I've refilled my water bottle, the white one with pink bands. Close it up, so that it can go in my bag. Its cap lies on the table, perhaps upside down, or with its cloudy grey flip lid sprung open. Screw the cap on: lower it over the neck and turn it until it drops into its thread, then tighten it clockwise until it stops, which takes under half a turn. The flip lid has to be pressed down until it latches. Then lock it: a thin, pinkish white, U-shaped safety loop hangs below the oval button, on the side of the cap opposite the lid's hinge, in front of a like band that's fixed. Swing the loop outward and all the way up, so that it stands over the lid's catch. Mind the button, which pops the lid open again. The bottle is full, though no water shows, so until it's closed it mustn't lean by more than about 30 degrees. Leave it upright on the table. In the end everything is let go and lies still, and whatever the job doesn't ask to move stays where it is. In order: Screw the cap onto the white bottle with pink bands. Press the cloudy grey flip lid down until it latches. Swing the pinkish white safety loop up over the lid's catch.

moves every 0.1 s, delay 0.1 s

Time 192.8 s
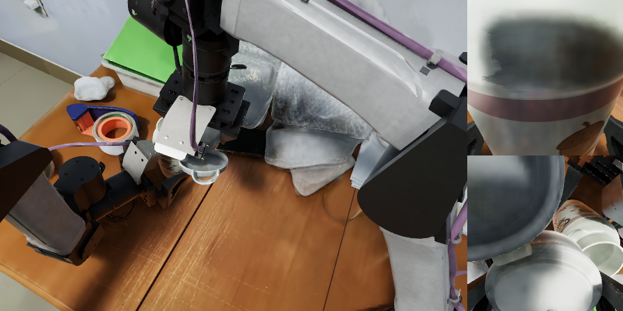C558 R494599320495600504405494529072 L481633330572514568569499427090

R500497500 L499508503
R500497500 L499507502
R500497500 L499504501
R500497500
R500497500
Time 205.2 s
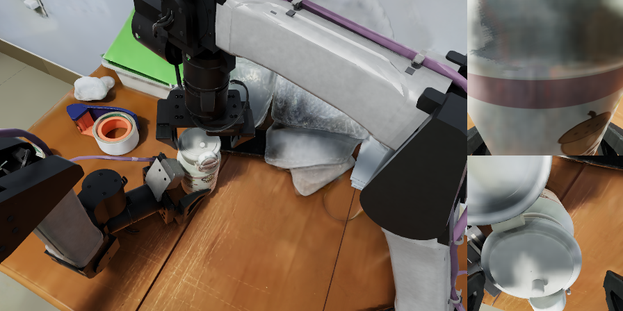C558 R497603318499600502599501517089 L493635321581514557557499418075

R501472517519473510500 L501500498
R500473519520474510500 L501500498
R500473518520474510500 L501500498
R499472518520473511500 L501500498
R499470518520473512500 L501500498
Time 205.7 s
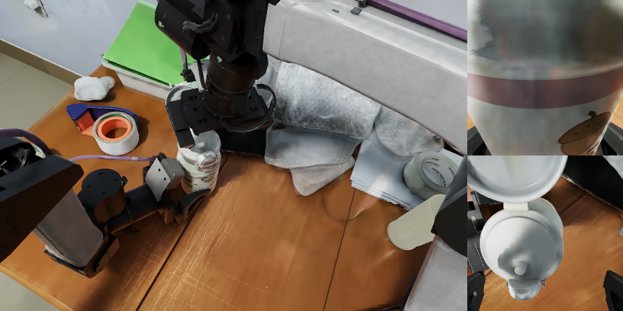C558 R500599320488598514589504546089 L493635321581514556557499418075

R498470518520473512500
R497470516520472512500
R495472516519472513500
R494473515519472514500
R493479519517473517500
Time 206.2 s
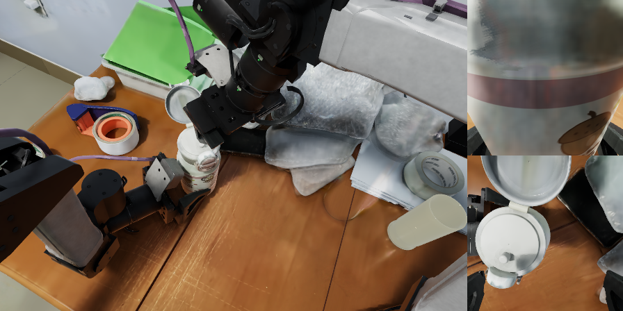C558 R504596324474594522571503570089 L493635321581514556557498418075

R492483521517474520500
R490486524516474523500
R488486524516474524500
R485483524517473525500
R485481522517472526500
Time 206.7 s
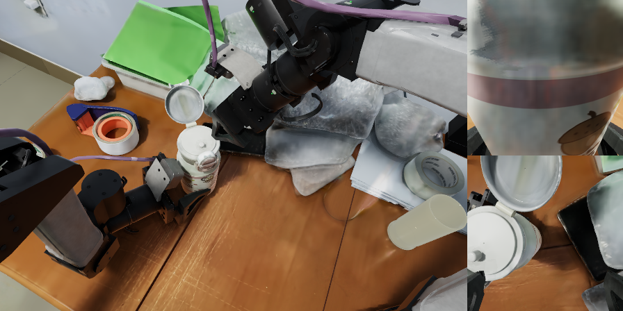C558 R506600331452586519551509586089 L493635321581513556557498418075

R485480520517473525500
R486481517516476523500
R486485514514478519500
R486489509511483514500
R488491508509485513500
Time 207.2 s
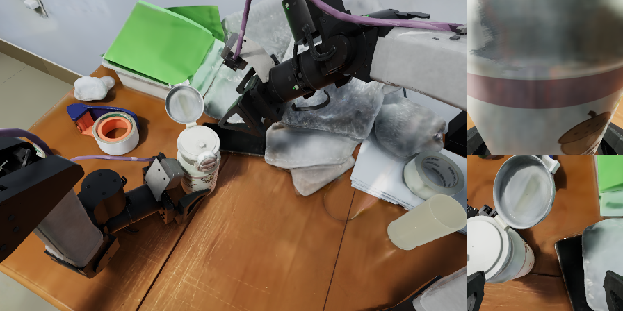C558 R506599336433572515531509595089 L493635321581513556557498418075

R490490508509487513500
R493491509509487513500
R495493510509487512500
R494494508508488511500
R493492505507490509500
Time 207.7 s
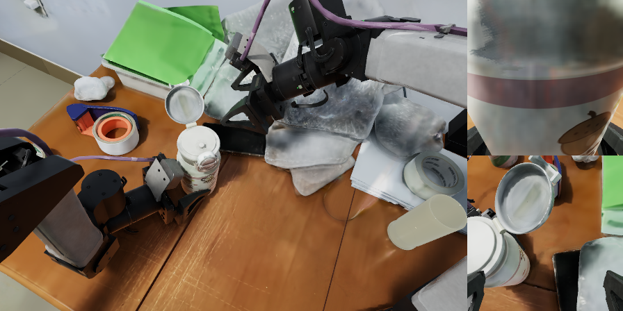C558 R505601339424564508517508598089 L493635321582513556557498418075

R492488504507493508500
R493486503507495507500
R494486504506496506500
R494488504506496505500
R495488503505497505500
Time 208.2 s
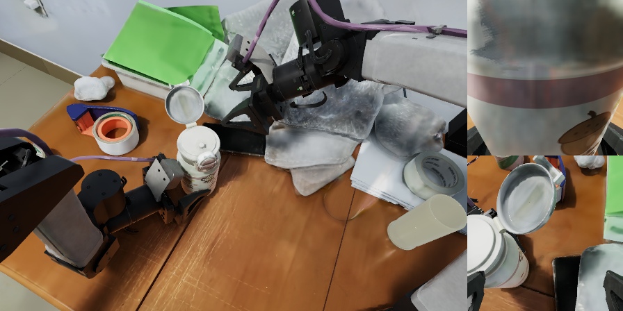C558 R504600339422562506513507599089 L493635321582513556557498418075

R496489504505498504500
R497491503503498503500
R499494503502499502500
R499495502
R499496502
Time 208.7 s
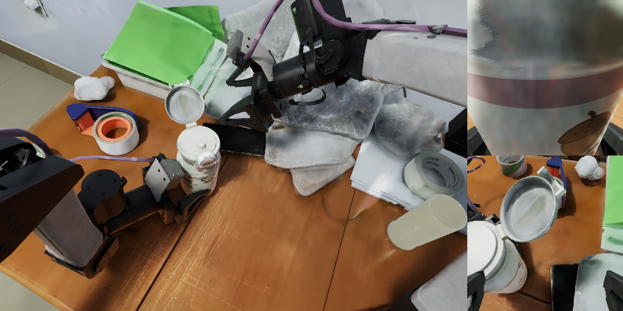C558 R503598340419559506511504599089 L493635321582513556557498418075

R499497501
hold
hold
hold
hold
R495505504500500503460
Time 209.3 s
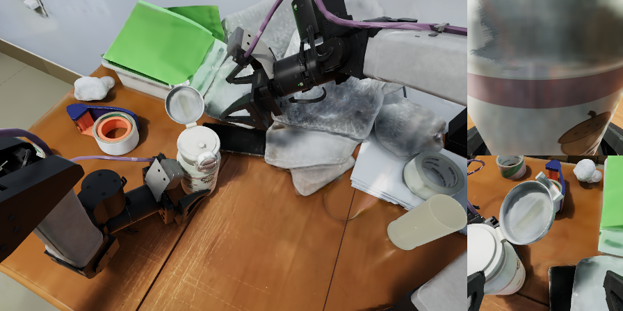C558 R503598340419558507511503599089 L493635321582513556557498418075

R489510509501499506460
R484514512501499508460
R483520513500499509460
R483521511500499510460
R481520509500499510479
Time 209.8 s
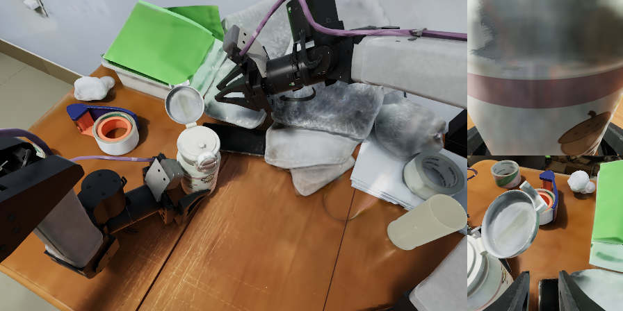C558 R499600345414551508510501600002 L493635321582513556557498418075

R478516504500499508500
R474512499499499506500
R473509494499499504500
R473508492
R483500490
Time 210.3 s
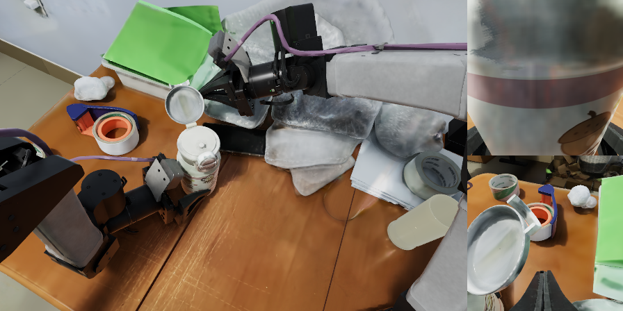C558 R490602346410543507507500600000 L493635321582513556557498418075

R491492489497502499500
R499483486497502498500
R503474481
R505467472499500497500
R507466466499500496500
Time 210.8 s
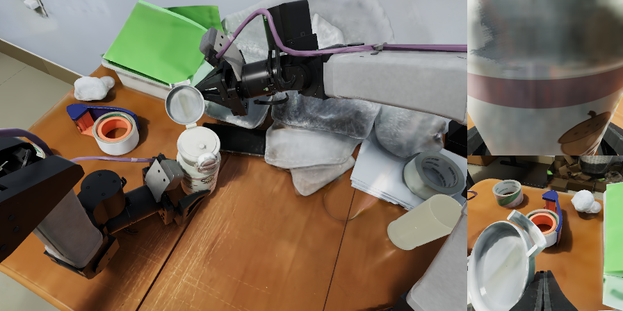C558 R489597343410544507509501600000 L493635321582513556557499418075

R509477460498500493500
R511489457497500490500
R513506455495501486500
R515516455495501483500
R515526457496502483500
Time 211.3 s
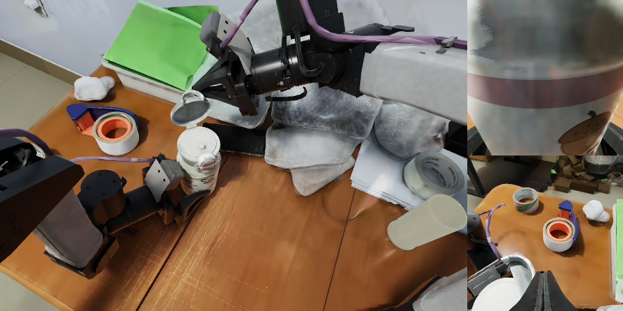C558 R491587329413550506507500600000 L493635321582513556556499417075

R515532461496502484500
R513528473497502487500
R513527482498503488500
R512524487500503489500
R512523486500502490500
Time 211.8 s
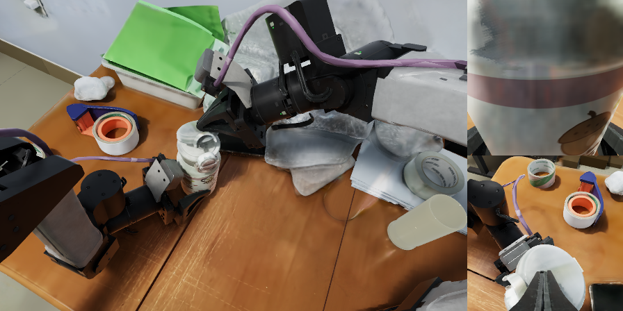C558 R494593319420560504507502600000 L493635321582513556557499418075

R510521488500501492500
R508519492501501495500
R507518494501501496500
R505513496502501497500
R504510498503501498500
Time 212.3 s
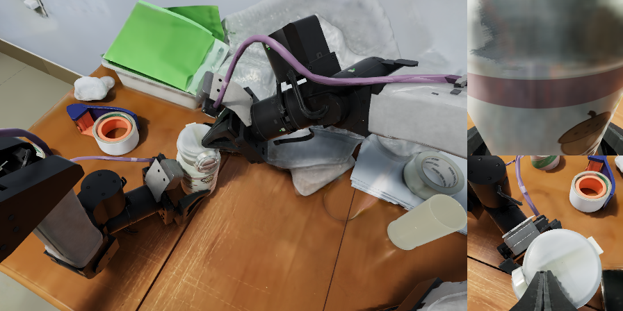C558 R496600316424565504508504600000 L493635321582513556557498418075

R503511498503501498500
R504514497502501498500
R504517497501501497500
R505517496500501496500
R505517496499501496500
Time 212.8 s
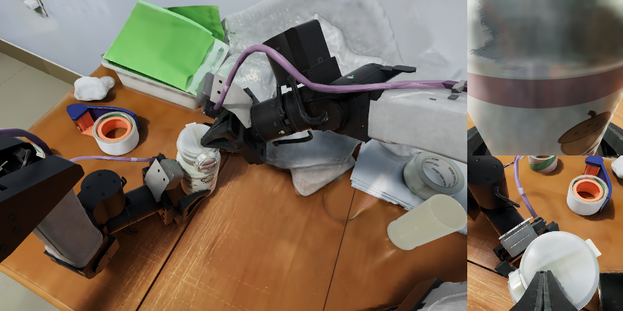C558 R495600317422563506508501600000 L493635321582513556557498418075

R506517495499501495500
R506517495499501495500
R506517495499501495500
R506517495499501495500
R506517495498501495500
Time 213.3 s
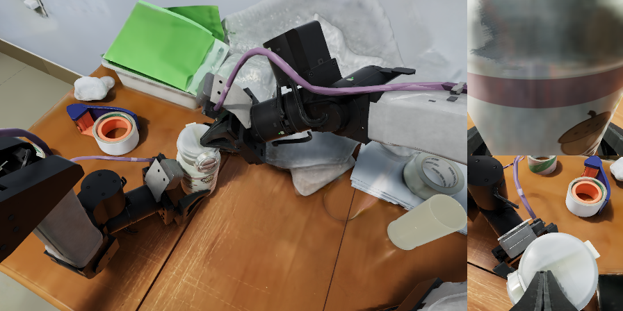C558 R495600317422562506508499600000 L493635321582513556557498418075

R506516494497501494500
R506516494497501494500
R506516494497501494500
R507495493497502495540
R507473491497503495540
R509474489498511497540
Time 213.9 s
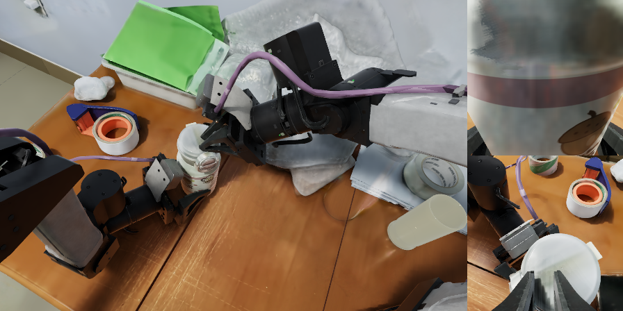C558 R495599317422563507508499600027 L494635321582513556556499417075

R508480485499517501540
R508487486501523505540
R507493491501527506524
R504492499503529508508
R503489503505530510500
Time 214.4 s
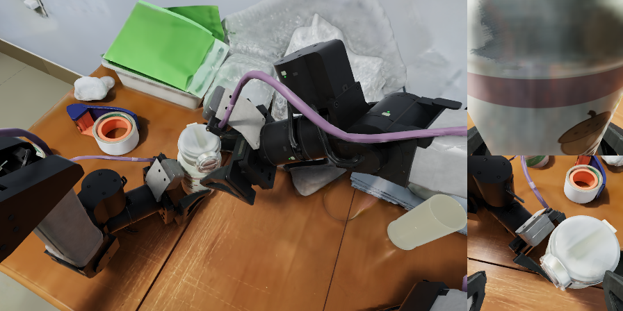C558 R499598307427565521528500596089 L494635321582513555556499417075

R503486504506531511500
R504484505507531512500
R504483505507532512500
R506483506507532513500
R505490510508533512500
